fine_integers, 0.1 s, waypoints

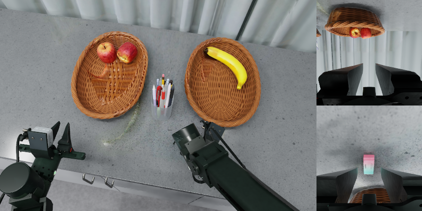R 297 -105 36, 37 -17 -91, 40 92 -1, 41. L 284 293 159, 98 0 -19, 0 100 -1, 25. Camera 93 10 775, 42 5 -90, 14 -99 1
29709,-10535,3642,5519,26694,-1291,4093,28361,29251,15918,-31,17638,-97,2462

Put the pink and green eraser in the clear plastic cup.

29700,-10542,2828,5508,26698,-1286,4138,28352,29245,15825,-7,17706,-125,2510
